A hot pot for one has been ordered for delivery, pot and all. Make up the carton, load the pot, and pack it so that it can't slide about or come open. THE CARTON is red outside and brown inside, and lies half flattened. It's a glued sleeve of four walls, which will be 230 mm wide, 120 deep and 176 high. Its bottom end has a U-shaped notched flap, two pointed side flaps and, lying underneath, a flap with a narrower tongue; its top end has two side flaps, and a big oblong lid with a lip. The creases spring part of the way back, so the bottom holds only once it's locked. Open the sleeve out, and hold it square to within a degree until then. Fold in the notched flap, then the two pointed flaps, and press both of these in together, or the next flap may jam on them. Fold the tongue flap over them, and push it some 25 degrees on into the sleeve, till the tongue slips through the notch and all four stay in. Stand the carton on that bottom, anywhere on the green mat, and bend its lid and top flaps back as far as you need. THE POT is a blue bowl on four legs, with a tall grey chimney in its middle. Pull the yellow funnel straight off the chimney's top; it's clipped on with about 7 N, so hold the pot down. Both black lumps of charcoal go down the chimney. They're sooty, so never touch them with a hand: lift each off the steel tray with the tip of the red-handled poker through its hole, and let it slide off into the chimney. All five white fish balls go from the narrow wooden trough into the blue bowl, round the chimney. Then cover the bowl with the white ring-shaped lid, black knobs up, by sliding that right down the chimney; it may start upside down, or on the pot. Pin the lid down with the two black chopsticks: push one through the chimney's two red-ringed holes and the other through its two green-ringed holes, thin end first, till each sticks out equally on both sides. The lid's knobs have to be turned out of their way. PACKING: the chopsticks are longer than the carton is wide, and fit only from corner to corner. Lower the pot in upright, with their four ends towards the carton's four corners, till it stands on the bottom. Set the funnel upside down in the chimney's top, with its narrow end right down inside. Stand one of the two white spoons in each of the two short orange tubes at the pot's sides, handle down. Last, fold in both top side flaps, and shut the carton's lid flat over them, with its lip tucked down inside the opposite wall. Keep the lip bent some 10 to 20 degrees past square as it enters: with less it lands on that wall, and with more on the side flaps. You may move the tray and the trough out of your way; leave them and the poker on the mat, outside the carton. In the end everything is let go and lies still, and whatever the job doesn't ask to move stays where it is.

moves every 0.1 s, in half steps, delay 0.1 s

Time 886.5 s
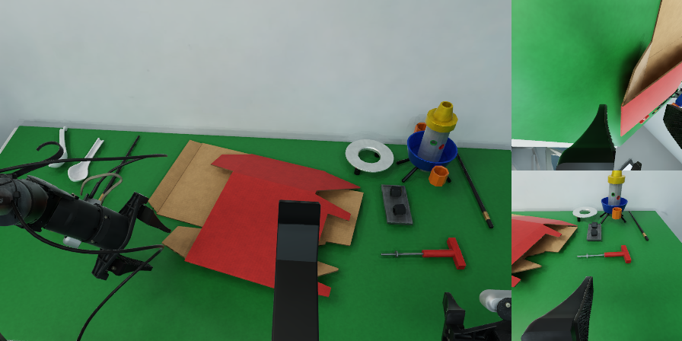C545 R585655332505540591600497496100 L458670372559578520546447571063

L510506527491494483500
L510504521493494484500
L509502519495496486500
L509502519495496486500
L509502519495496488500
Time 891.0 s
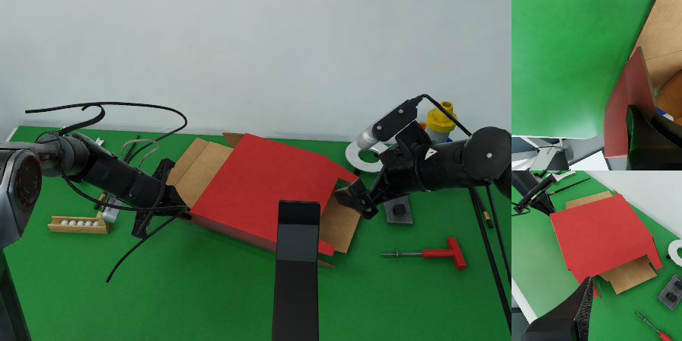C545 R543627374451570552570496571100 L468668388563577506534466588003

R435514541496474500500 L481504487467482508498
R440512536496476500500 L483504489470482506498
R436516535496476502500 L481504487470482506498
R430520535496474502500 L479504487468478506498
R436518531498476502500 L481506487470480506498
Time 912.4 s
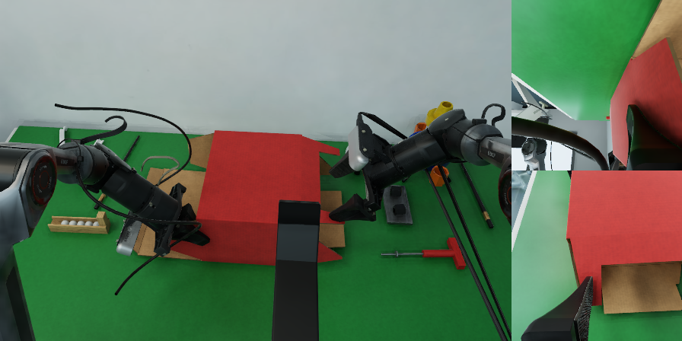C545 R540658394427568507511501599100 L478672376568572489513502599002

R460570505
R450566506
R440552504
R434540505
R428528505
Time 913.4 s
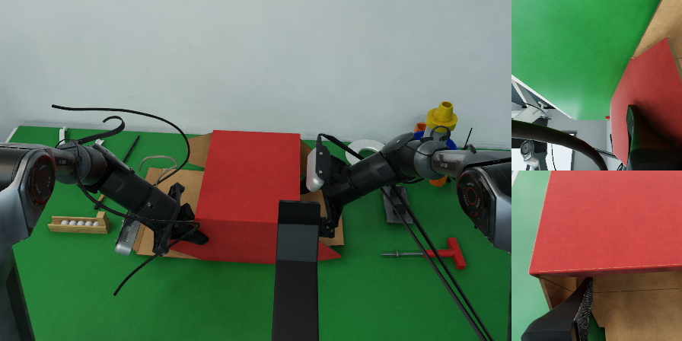C545 R528670396428569508511500599100 L477672376568572490513502599002

R569492509
R567490507500498494500
R546492505
R536490503
R532490502
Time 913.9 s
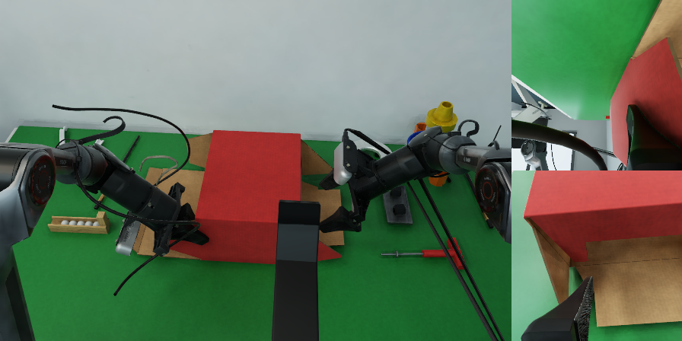C545 R538669398430571507512501599100 L478672376568572490513502599002

R534490504
R530492504
R526492502502498496500
R522494502
R522494500
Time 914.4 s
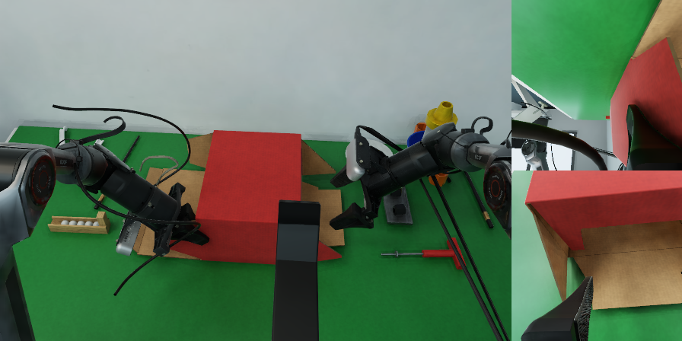C545 R544668398430571507512502599100 L478672376568572490513502599002

R522494502
R520494503
R514494501
R510496499
R506498498
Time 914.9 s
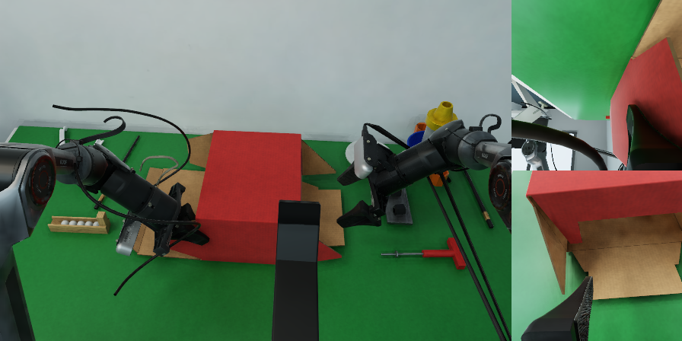C545 R546667399430571507512502599100 L478672376568572490513502599002

R504498500
R504498500
R504498500
R504498500
R504498500
R504498500
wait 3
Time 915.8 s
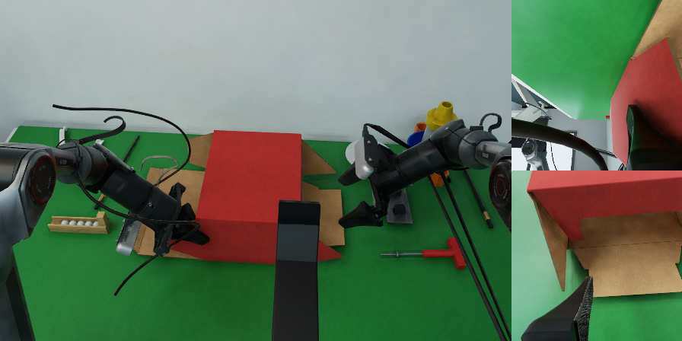C545 R547667399431572507511502599100 L478671376569572490513502599002

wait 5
R494496530500510500500
R490492559500520500500
R484492581500528502500
R486506561496524502500
R482510561496526502500
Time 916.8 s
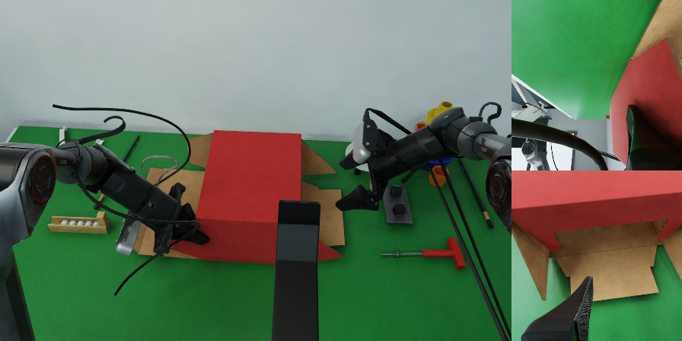C545 R547663409432571516521498598100 L478671376569572490513502599002

R479508572496528504500
R476504588496534504500
R481506566496526504500
R477526548496520504500
R473546536496516502500
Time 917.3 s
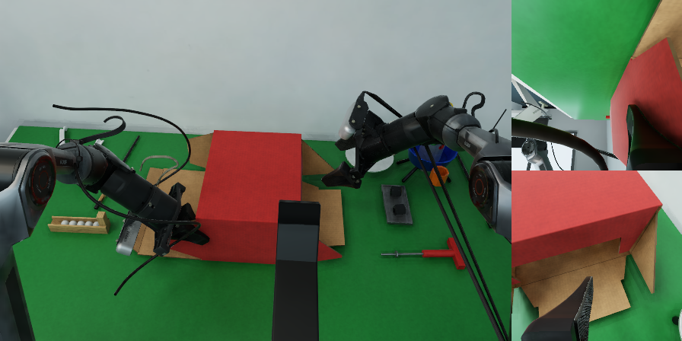C545 R544663420434570526536499593100 L478671376569572490513502599002

R468566526496512502500
R463576517496510502500
R469564486498502502500
R477552460498496502500
R479538437496488500500
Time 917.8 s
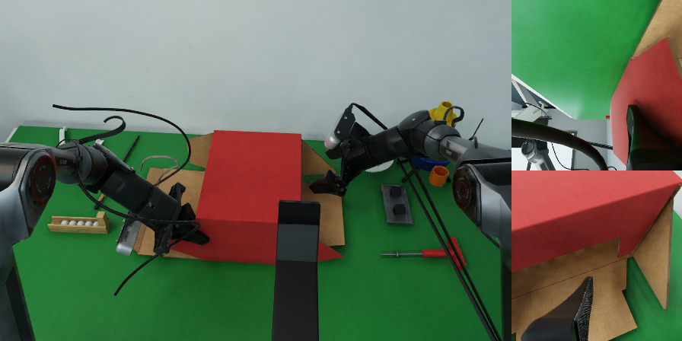C545 R540673422434570527539500592100 L478671376569572490513502599002

R479520431498482500500
R465508434500476500500
R453508433500472500500
R434508441498468500500
R422508447496466500500
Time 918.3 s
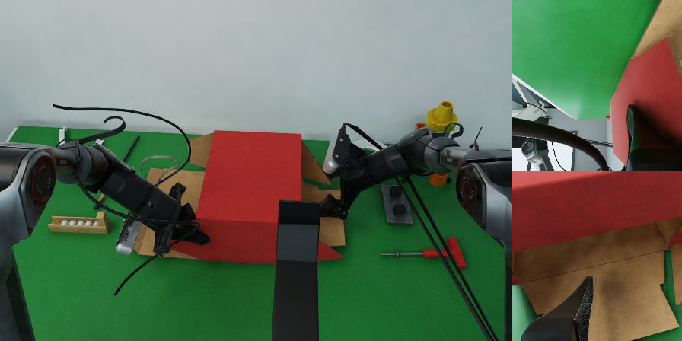C545 R536676410432571518525499597100 L478671376569572490513502599002

R413508464496472500500
R410510482496478500500
R429510483494484500500
R449510482494490502500
R494512476494492500500
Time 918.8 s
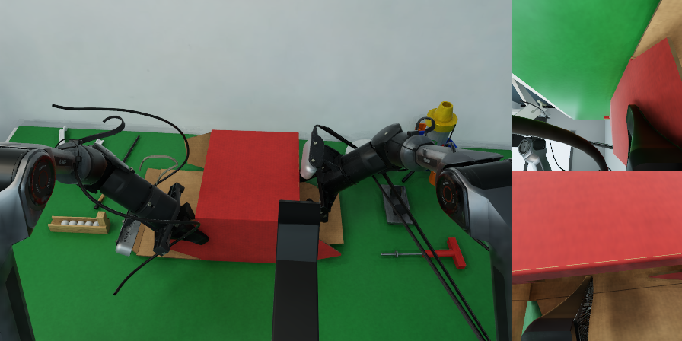C545 R525676409431572511514498599100 L478671376569572490511503599002

R524514472494492500500
R548514468494494498500
R564512471494496498500
R576502472
R578494468
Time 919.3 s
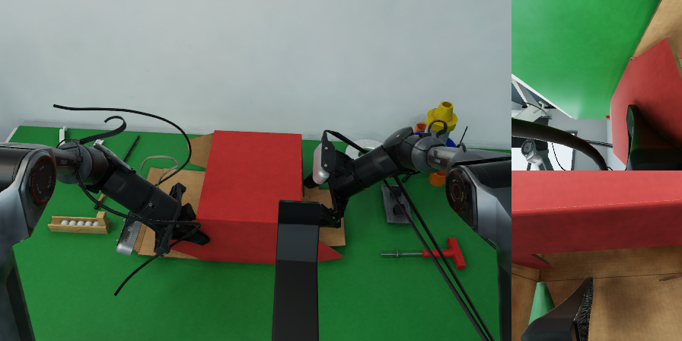C545 R534676406431572507511500599100 L478671376569572490513502599002

R566474441497498490500
R552458418497498482500
R527458406494500474500
R509466407492502469500
R500478422492504469500
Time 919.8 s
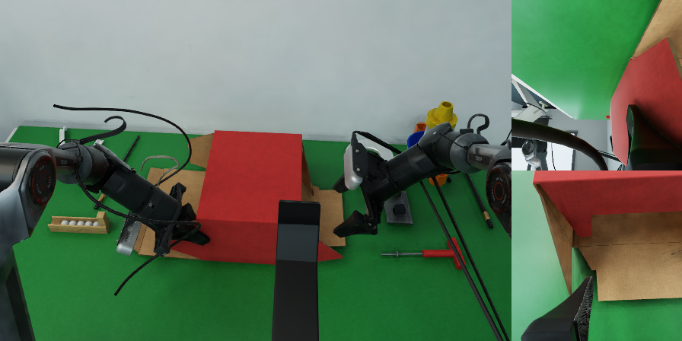C545 R544667392440579506510500600100 L478671376569572490513502599002

R491498434494504468500
R488514443494504472500
R479542465495504480500
R475564486497504490500
R479562520500506502500
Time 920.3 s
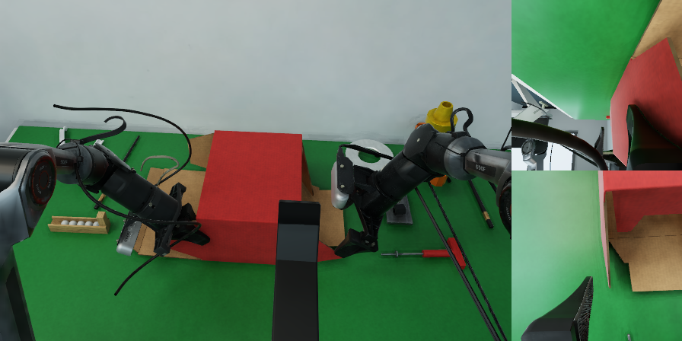C545 R541667382453588504509501600100 L478671376569572490513502599002

R487558541499506508500
R490542559499508520500
R495526573504512530500
R492516579505514538500
R484512579507514542500
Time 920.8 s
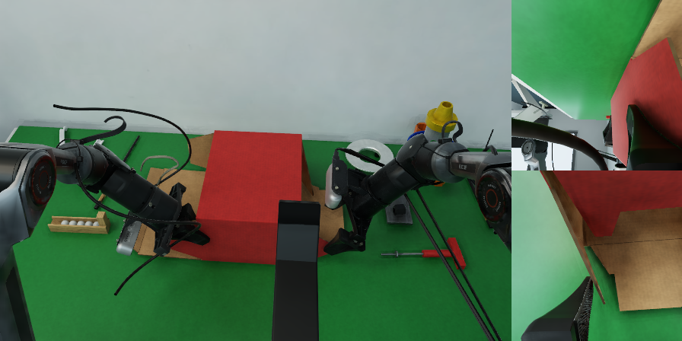C545 R540675392442581507514501599100 L478671376569572490513502599002

R471510564504508532500
R459508549504502522500
R450506532501496512500
R445506522499492508500
R437508515496490504500
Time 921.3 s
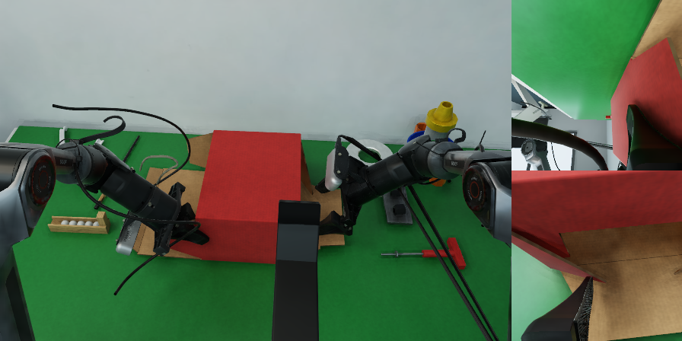C545 R534676403431572511514498599100 L478671376569572490512502599002

R433508511494490504500
R432508507494490504500 L504500496
R430510503494488502500 L506498494
R446514500494492502500 L507500491
R464518497492498501500 L507500491
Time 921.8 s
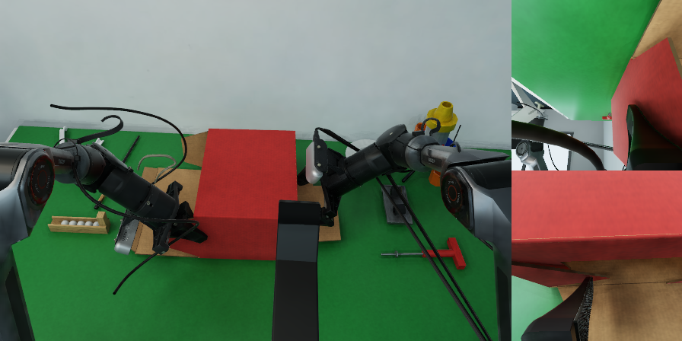C545 R524674406429570505504497600100 L477672377568573492510502599002

R500518494492502499500 L507500491
R527520492492504497500 L505500492
R547522491492506495500 L505500492
R561522488493506490500 L505500492
R569518487495504490500 L504500494
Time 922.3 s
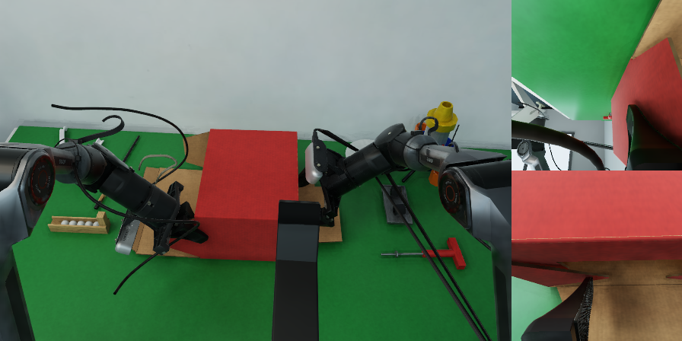C545 R528676405430571504505499600100 L478671376569572491512501599002

R567512487497502490500
R571510487497504484500 L496502502
R571510485495504480500 L494502504
R563512485495504480500 L494502504
R555512486493506480500 L494502504
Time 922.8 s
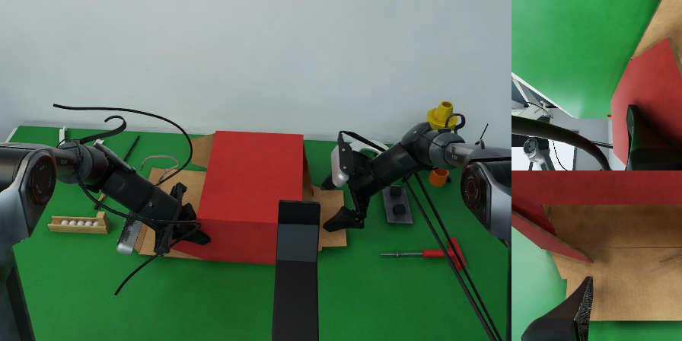C545 R543676404438579505507498600100 L478671375569572489514501599002

R545512485493506482500 L494502504
R537510487493506486500 L494504504
R531510490493504488500 L494504504
R525510490495504490500 L496502504
R521508490495504490500 L496502504
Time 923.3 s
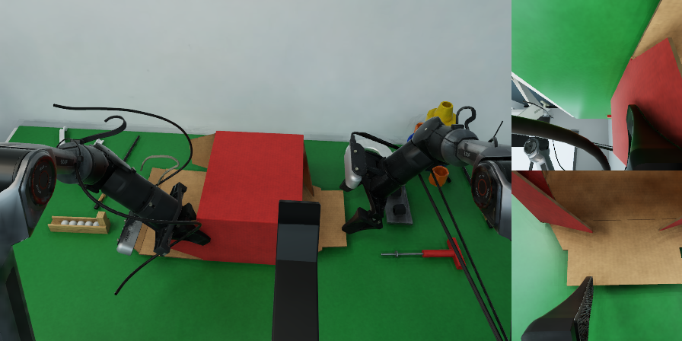C545 R551676403446584505508500600100 L478671375569572489514501599002

R520506493495504492500 L496502504
R520508493495506492500 L496502504
R520510493495506492500 L494504504
R514508493496504494500 L496502504
R508508493 L496502504
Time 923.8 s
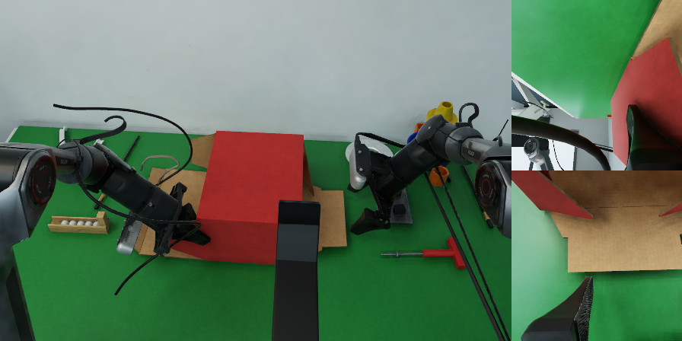C545 R554676403451587505509500600100 L478671375569572489514501599002

R504508494 L496502504
R502506496 L496502504
R502506496 L496502504
R502506496 L496502504
R500506496 L496502504
R500506496 L496502504
R500506496 L496502502
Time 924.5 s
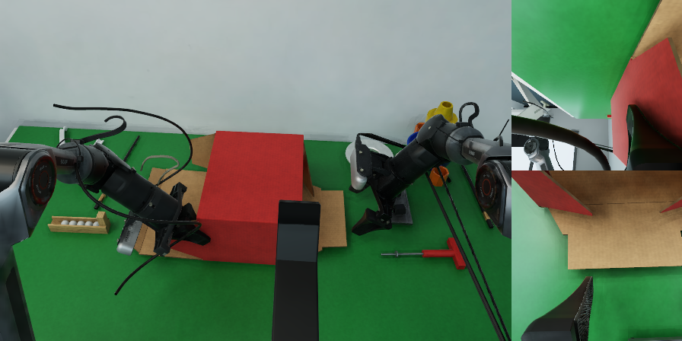C545 R554676402451587504509500600100 L478671375569572489514501599002

R500506496 L496502502
R500506496
R500506496
R500504496
hold
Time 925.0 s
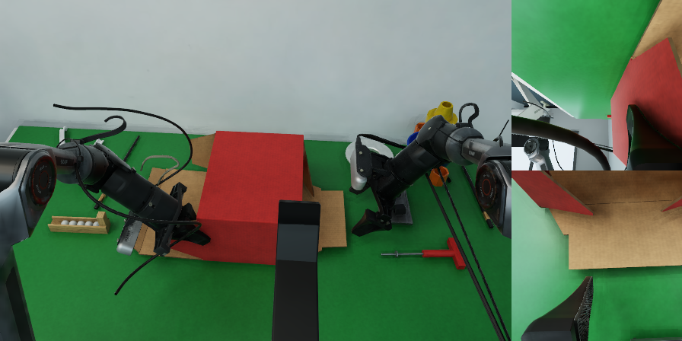C545 R554677402451587504510501599100 L478671375569572489514501599002

hold
hold
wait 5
R498512500
R498524500
R496534498500502500500
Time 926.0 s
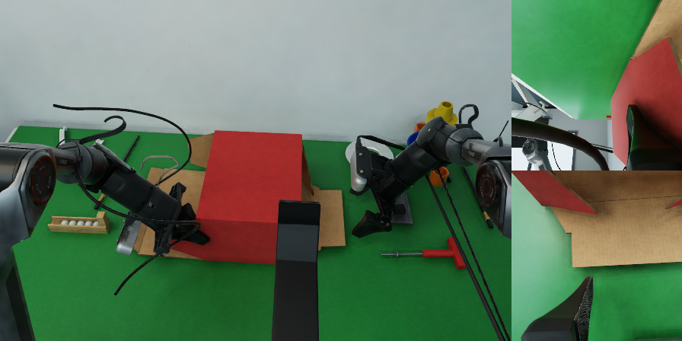C545 R555677402451587504511501599100 L478671376569572490513501599002

R494540496
R486534497
R480524499
R474514500500498506500
R470510500501498508500
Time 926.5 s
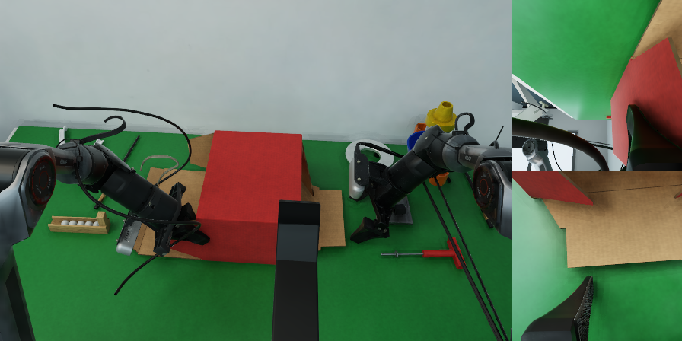C545 R554681402452588506512500599100 L478671376569572490513502599002

R470510500499498508500
R470510500498498506500
R470500500499498516500
R468488500502498526500
R462474501503496536500
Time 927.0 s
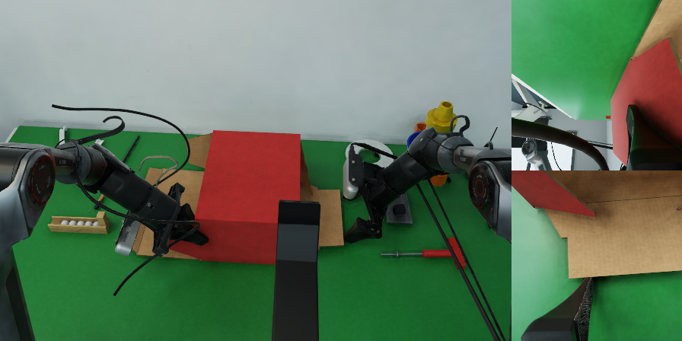C545 R551681403447585507512499599100 L477672376568572490512502599002

R456468497501494540500 L506498500
R449462494499494538500 L506498498
R447462494496496534500 L506498498
R448462496496496530500 L506498498
R446464496498496526500 L506498500
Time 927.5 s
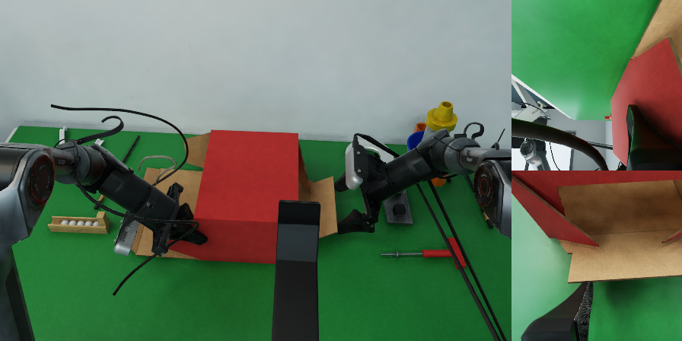C545 R545676403432573508511499599100 L477672376568572490512502599002

R434464497498496524500 L506498500
R417460496496496524500 L506498498
R407464495496496522500 L510496497
R407468495495494520500 L514494495502502496498
R413476494495496518500 L518494493500504496498
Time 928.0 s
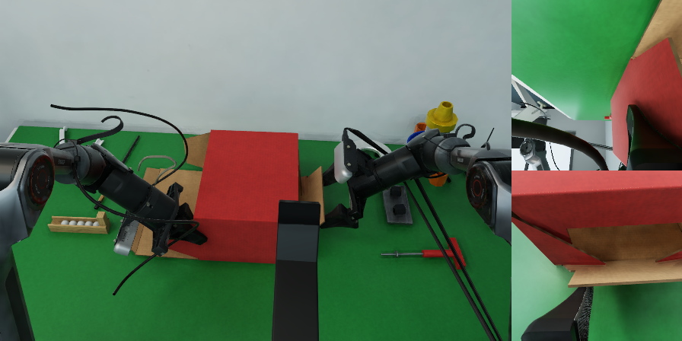C545 R535672403425566508509499600100 L477672376568572491512502599002

R415480494495496516500 L520492493500504494498
R417488494493496515500 L525488490499504492498
R421494494493496513500 L527486488497506490498
R429500493493496511500 L525486490497506492498
R429504491495498508500 L525486490499506492498
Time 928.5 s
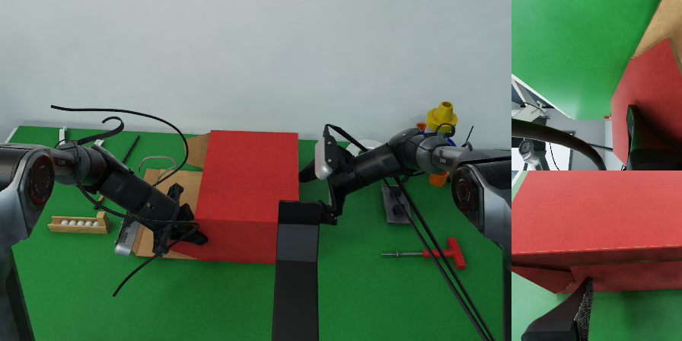C545 R527670404423563507508499600100 L477672376568572491511503599002

R421508490493498509500 L525486488499506492498
R417514488493496509500 L525486488499508492498
R427512485493496509500 L527486488499508492498
R439510484493496509500 L529486486499508492498
R455506483493496509500 L529486488499508492498
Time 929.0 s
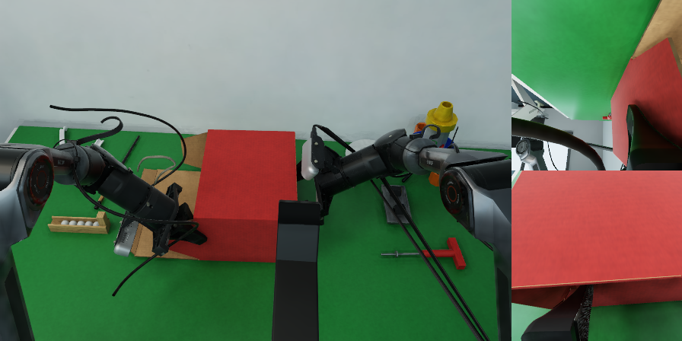C545 R521671405422562508509498600100 L477672376568572491509503600002

R459504483492496507500 L527486486499510492498
R459504483492496507500 L527486486499510492498
R459504483492496507500 L529486488499508492498
R481500483492496507500 L523490490502508494498
R503498484492496507500 L518494493502508496498
R523494486494498504500 L512496495504508498498
R543492487494498504500 L506498498504506500498
R554488492498500502500 L502498500504506500498
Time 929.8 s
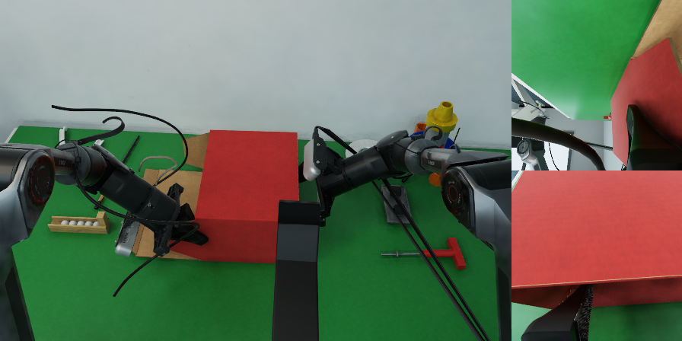C545 R524671404422562507510501600100 L477672376568572491510503599002

R562486494
R570482493502504498500
R572480491502506498500
R561480490500508498500
R551482490500508498500
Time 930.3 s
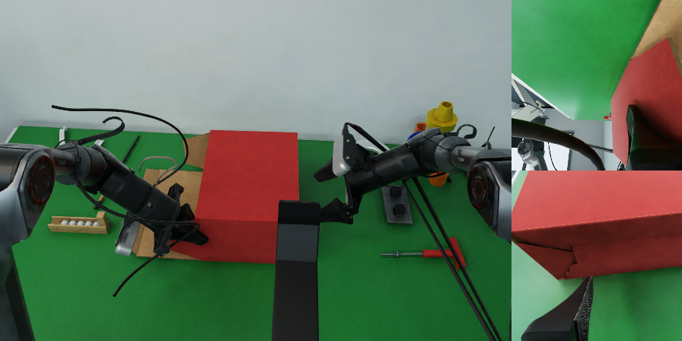C545 R538668403423563511515501599100 L477672376568572491511503599002

R541484489500508498500
R537486491500506498500
R532488494500506498500
R528490496500506498500
R522492496
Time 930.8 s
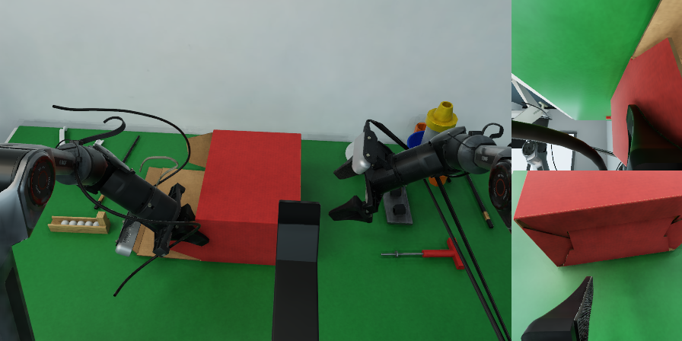C545 R544665401425565515520500598100 L478671376568572490513501599002

R520494499500506500500
R520494499498506500500
R520494499498506498500
R518494499
R512496499
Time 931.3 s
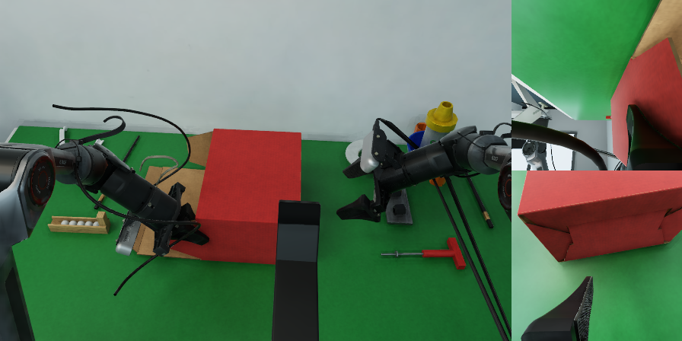C545 R548664401427566517523500597100 L478671376568572490513501599002

R508498499
R504500500
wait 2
R512482497500502502500 L500472500
R522464494502504500500 L500442500
R529450490 L496428506510502505498
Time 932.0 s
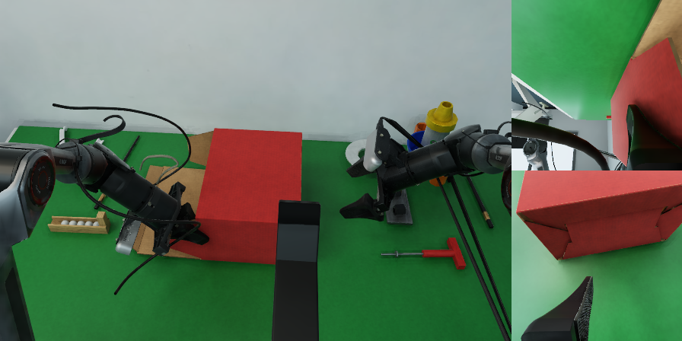C545 R551662401428566519525499597100 L478669376568572489514501599002

R529444488 L491426513521506511498
R527444486500502500500 L487438519529512516498
R525442488500504498500 L484446525536514519498
R520440497500510494500 L482450529538516523498
R514442501497516490500 L482452533540514525498
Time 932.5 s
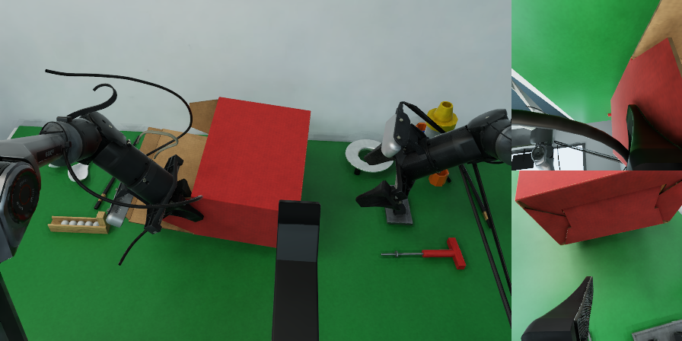C545 R556651398430568522529499596100 L475657380560580497524486596002

R508452505495522486490 L481452541542514525498
R503460508493524484490 L479450546544512525498
R499464514495528482485 L480450550544512527498
R495464516495530480490 L480448550544512527498
R493462521499536480485 L480450550544512527498
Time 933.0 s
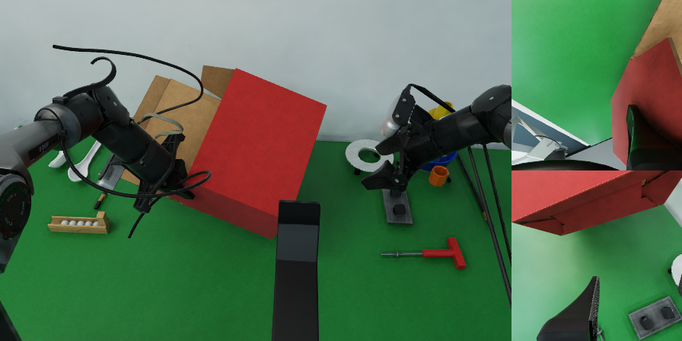C545 R557643398442576529545500589081 L471650386545588511541469586002

R492458527503540480489 L478448552544512527498
R488456531511542483484 L478448552544512529498
R486454535517544487489 L480448554544512531498
R481450537524542494484 L480450552544512531498
R475450536528540500488 L480450552544512531498
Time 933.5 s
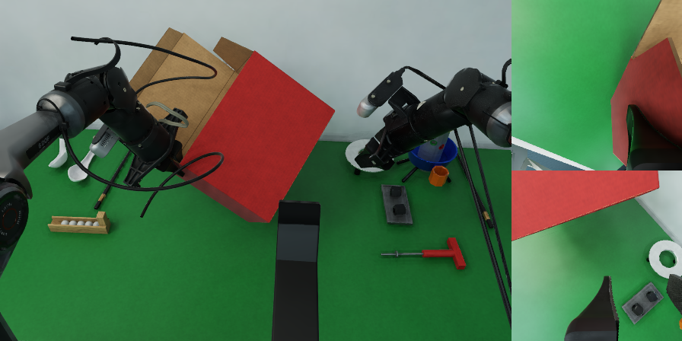C545 R554635401463580547568489573056 L466643395529592527559461571002

R466454533532536506483 L480450552542512531498
R458456529537532511489 L482450551540514531498
R450454524539524519485 L482452549540514531498
R443452520540518523489 L482456549539516533498
R437452513538512529485 L481460547539518535498
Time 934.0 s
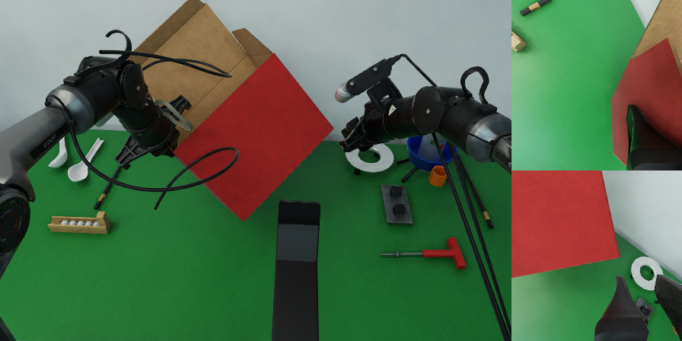C545 R546628405469565570582481554030 L462639402511589543575464555002

R430452507539508533490 L483462547537518535498
R430454497537502533488 L485466547535518536498
R429454491535500536492 L485472545533520536498
R429454483531496536491 L487478545531520536498
R430456479529494538494 L489486543527522536498
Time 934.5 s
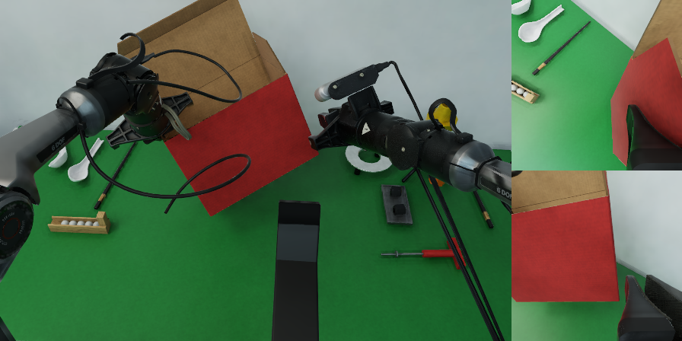C545 R532623403460540583587489547010 L457634410495581558590478538002

R432458471525490538490 L489494541525522538498
R431460467525486536493 L489498541523522538498
R452468475518490525500 L493504539521522537498
R473476488511494513500 L494510534518520533498
R488484497506498506500 L502520526513514519498
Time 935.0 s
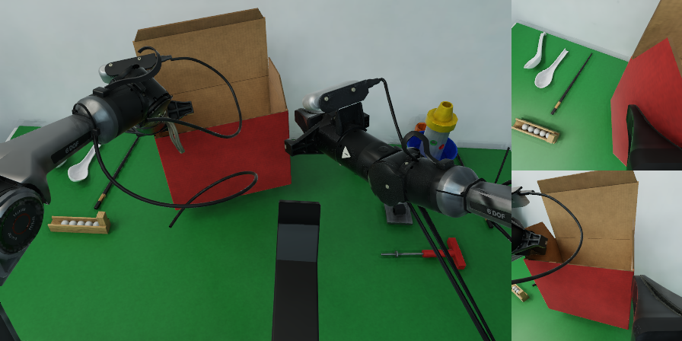C545 R522620398450521584586501551000 L453635416483571568597503522002

R492488499504498504500 L507526518509508507498
R492488499 L511526511508506499498
R492490499 L513524507506504496498
R494490498 L513518507506504494498
R494490498 L513514507506502494498
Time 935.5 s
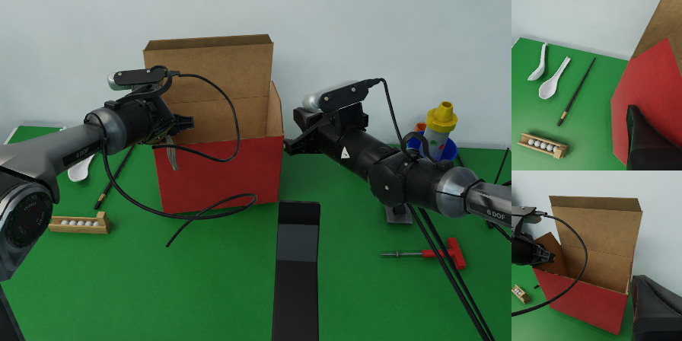C545 R522620398450521584586501551000 L452640418481569569598508519002

R494490498 L513514507506502494498
R494490500 L510514505506502494498
R494488500 L512514505506502494498
R494490500 L512510505506502494498
R494492500 L510508503504502496498
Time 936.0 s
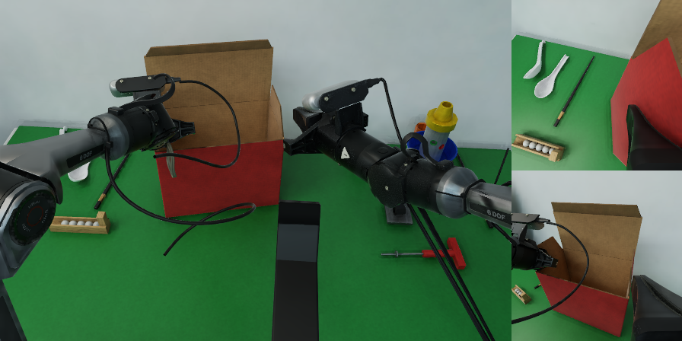C545 R522619398450521584586501551000 L452644418481569570598507520002

R494492500 L510506503
R494492500 L510504501
R494492500 L510504501
R494492500 L510504501
R496492500 L510504501
R496494500 L510504501
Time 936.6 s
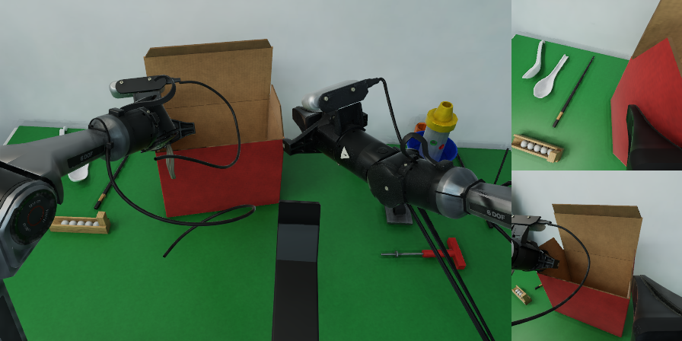C545 R522619398449520584586501552000 L452644418481568571598506520002

R498496500 L510504501
R498496500 L508502501
R498496500 L504500502
hold
hold
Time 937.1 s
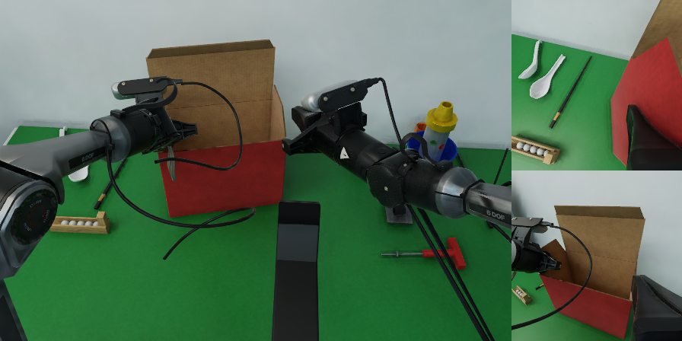C545 R521619398449520584586501552000 L453644419483568571598505519002

hold
R500496502
R500496502
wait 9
R488500527
R472500554
R463504573
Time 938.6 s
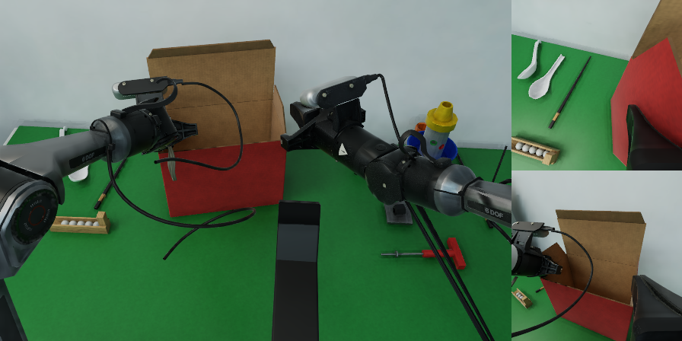C545 R519616402449516584585501552000 L453644419483568571598505519002

R472518556
R472522556494502496500
R467522565496502496500
R461518575
R474520556496502496500
